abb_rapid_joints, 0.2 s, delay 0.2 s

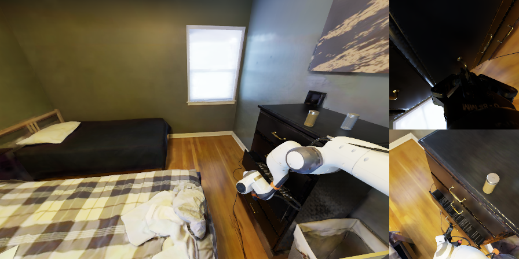R joints 5 91 9 -67 -112 120 82, 664 -30 -547, 52 -71 -48, -1 55 -83, 9. Camera -54 572 333, 88 -10 -46, -11 -99 0
MoveAbsJ [4.8,91.4,8.6,-67.0,-111.6,119.8,82.5], vmax, fine, tool0;
g_MoveTo 9.2;

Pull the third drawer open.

MoveAbsJ [7.8,90.5,13.7,-66.5,-108.3,120.5,82.3], vmax, fine, tool0;
g_MoveTo 0.0;
